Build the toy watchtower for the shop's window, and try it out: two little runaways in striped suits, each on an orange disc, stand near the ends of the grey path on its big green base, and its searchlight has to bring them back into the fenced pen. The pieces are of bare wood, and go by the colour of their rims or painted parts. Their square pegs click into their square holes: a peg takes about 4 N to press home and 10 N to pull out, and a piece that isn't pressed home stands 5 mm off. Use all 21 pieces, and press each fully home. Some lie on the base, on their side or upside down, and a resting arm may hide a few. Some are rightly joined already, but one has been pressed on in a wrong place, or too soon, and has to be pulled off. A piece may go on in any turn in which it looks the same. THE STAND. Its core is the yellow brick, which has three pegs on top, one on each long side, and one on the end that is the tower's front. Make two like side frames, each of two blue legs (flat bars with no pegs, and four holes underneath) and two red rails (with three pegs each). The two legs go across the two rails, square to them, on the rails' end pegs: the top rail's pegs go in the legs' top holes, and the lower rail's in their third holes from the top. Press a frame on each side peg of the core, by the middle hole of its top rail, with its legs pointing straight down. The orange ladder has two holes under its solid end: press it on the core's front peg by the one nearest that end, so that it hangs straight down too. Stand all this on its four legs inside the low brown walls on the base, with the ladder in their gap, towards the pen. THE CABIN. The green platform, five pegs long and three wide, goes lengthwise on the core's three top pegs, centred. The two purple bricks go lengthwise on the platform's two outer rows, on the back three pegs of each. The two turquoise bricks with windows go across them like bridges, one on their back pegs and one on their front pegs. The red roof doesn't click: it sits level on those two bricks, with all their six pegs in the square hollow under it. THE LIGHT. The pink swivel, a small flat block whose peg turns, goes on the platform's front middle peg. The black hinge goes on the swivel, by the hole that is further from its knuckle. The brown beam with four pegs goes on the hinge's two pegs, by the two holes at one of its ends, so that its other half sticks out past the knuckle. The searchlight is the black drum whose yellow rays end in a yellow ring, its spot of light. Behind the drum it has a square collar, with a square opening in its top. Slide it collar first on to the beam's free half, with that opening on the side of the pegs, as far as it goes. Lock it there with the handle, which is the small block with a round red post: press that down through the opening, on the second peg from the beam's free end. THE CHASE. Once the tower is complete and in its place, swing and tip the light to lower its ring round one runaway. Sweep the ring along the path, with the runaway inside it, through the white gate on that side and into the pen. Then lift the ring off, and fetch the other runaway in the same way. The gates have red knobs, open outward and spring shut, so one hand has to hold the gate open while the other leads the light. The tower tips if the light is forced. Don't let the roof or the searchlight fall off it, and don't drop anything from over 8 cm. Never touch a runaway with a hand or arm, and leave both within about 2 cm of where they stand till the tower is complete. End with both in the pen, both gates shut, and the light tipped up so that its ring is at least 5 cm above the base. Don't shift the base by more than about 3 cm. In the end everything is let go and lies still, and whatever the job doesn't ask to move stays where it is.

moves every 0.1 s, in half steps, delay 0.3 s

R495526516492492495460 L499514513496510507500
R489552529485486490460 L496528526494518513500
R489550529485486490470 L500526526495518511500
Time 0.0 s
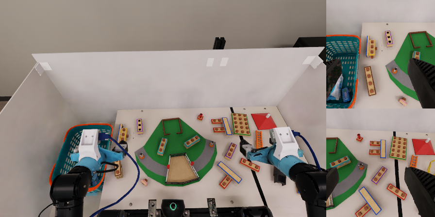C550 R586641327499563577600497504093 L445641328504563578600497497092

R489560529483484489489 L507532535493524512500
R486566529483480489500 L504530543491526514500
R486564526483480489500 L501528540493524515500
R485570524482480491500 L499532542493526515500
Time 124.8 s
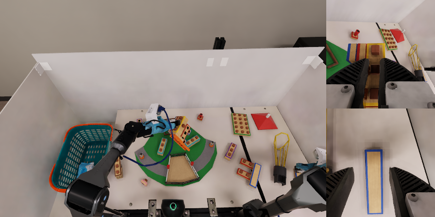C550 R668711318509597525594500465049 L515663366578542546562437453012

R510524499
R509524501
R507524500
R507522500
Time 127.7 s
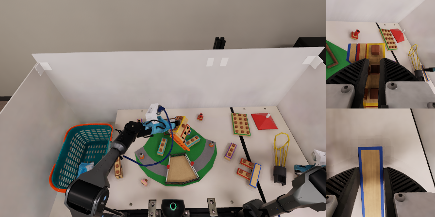C550 R667710317510597524593500463031 L515663366578542546562437453012

R399464514499508502490
R404484510498506503490
R406492510499506502490
R406494510
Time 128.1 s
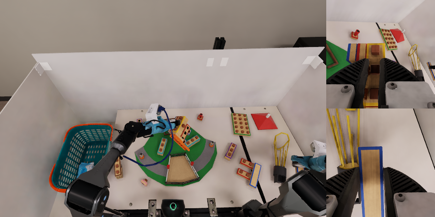C550 R654697321511596525591500459031 L515663366578542546562437453012

R410496512500506500490
R413496514501506498490
R416496513501508498490
R417496512501508498490
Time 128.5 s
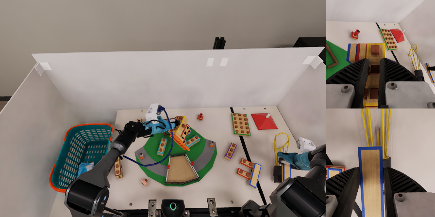C550 R640696324510597524590502457031 L515663366578542546562437453012

R417500512501508498490
R416504513502508497490
R419504513502506497490
R423516513502508497490
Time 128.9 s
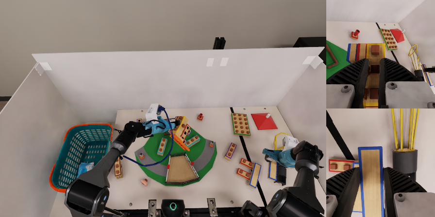C550 R626696327510597523589502454031 L515663366578542546562437453012

R429528512502508497490
R437534510502510497490
R459524505502506497490
R475526503504506498490
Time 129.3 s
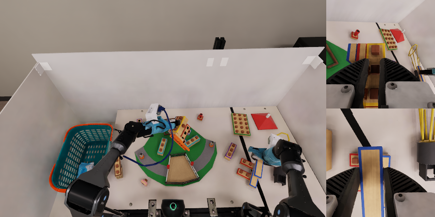C550 R612698330511597522587501451031 L515663366578542546562437453012

R486530500
R488534500
R491532499
R491528499
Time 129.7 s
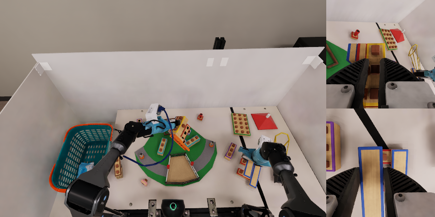C550 R605703331512597522585501448031 L515663366578542546562437453013

R494524499
R494520499499500497490
R495520497
R495518497
